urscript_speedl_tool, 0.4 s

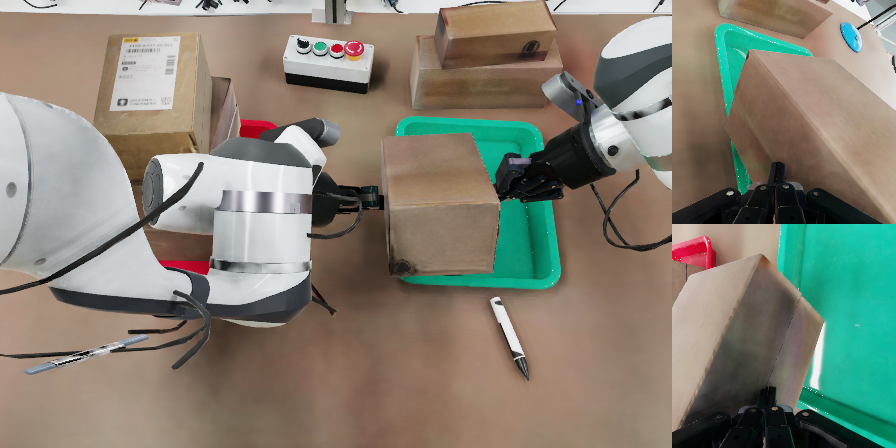R 219 696 433, -64 77 2, 77 64 5, 1. L 58 703 430, 70 62 34, 71 -64 -30, 0. Camera 860, 0 87 49, 100 0 0

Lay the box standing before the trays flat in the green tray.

speedl(in_tool([0.086, 0.101, -0.027, 0.04, 0.41, -0.25]), a=5) # right
rq_move(253) # right
speedl(in_tool([0.071, 0.008, 0.121, -0.02, 0.27, 0.37]), a=5) # left
rq_move(253) # left
